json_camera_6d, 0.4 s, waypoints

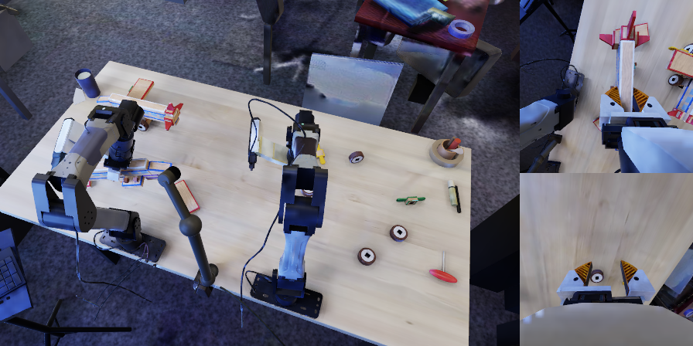R 95 -3 1141, -15 37 92, 6 -92 38, 77. L -433 -14 1061, -38 43 82, 3 -88 47, 31. Camera 1037, 0 -53 -85
{"right": {"position": [0.095, -0.003, 1.141], "rotation": [-0.987, -0.108, -0.115, 0.057, -0.923, 0.381], "gripper": 0.077}, "left": {"position": [-0.433, -0.014, 1.061], "rotation": [-0.925, -0.205, -0.319, 0.032, -0.880, 0.474], "gripper": 0.031}}

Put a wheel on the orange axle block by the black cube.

{"right": {"position": [0.142, 0.022, 1.137], "rotation": [-0.993, -0.114, 0.019, 0.108, -0.859, 0.500], "gripper": 0.077}, "left": {"position": [-0.433, -0.014, 1.061], "rotation": [-0.925, -0.206, -0.319, 0.032, -0.880, 0.475], "gripper": 0.000}}
